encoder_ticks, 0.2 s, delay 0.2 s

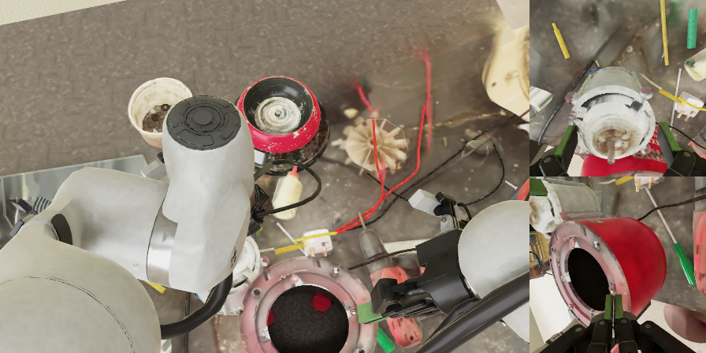R joints 41 -24 -18 -168 70 153 -27, 322 -89 159, 12 64 -76, -13 -75 -65, 1. L joints 3 7 -30 -134 5 140 -55, 458 70 137, 0 -1 -100, 44 -90 1, 86. Camera 136 103 973, 45 -12 -88, -26 -96 0
2513,1778,1843,134,2848,3784,1735,1,2087,2128,1707,523,2105,3642,1427,86

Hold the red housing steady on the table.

2514,1794,1843,137,2855,3784,1724,0,2086,2119,1710,508,2106,3651,1427,86
